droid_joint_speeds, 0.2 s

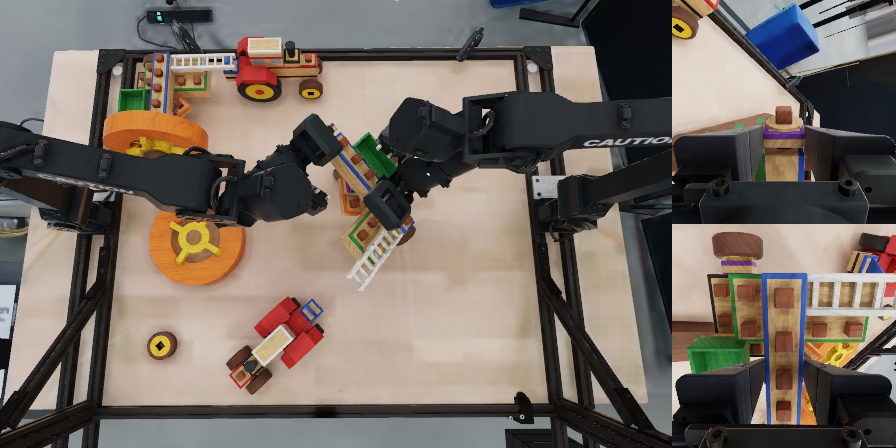R joints -3 82 67 -42 -8 42, 0 -94 190, -11 53 -84, -71 55 44, 31. L joints -6 100 74 -15 -50 77, 84 0 225, 71 -57 -43, 9 -52 85, 30. Camera -172 -22 805, 20 0 -98, -1 -100 0

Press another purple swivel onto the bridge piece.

[0.01, -0.01, -0.02, 0.03, 0.03, 0.01, 1.00, -0.02, 0.02, 0.01, -0.02, 0.01, 0.01, 1.00]
